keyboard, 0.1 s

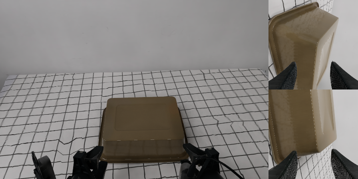R 123 433 172, -29 42 86, 7 -89 45, 44. L -103 435 170, 25 42 87, -7 -89 45, 44. Camera 546, -2 73 69, 100 3 0

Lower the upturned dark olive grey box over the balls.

esc
